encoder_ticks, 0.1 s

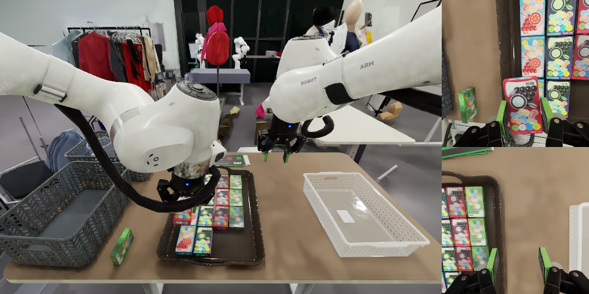R joints 16 -6 9 -124 -3 129 32, 510 -172 182, 17 2 -99, -4 -100 -3, 58. L joints -20 -10 -26 -136 14 126 -55, 361 102 118, 17 17 -97, 5 -98 -17, 45. Camera -17 0 532, 86 0 -51, 1 -100 0
2236,1983,2156,640,2013,3512,2410,58,1824,1933,1754,502,2202,3482,1426,45

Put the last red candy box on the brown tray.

2226,1993,2149,663,1987,3493,2404,58,1814,1984,1726,533,2232,3481,1378,45
